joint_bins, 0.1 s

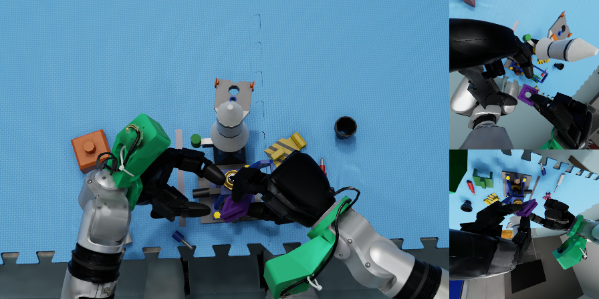R joints -23 -50 43 -28 -22 15 -9, 263 -14 176, 12 58 -81, 60 61 52, 15, tips -2 72 132, -2 94 131, -43 38 56. L joints -34 23 -10 0 -1 66 -53, 277 33 173, -50 -85 -16, -77 36 52, 53, tips 8 -55 136, 5 -114 137, -37 -38 67. Camera 79 29 1040, 29 -2 -96, -7 -100 0

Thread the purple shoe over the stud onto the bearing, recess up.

130 128 127 130 128 124 125 0 128 128 128 128 128 128 128 128 128 136 123 137 125 126 130 131 149 128 128 128 128 128 128 128 128 128
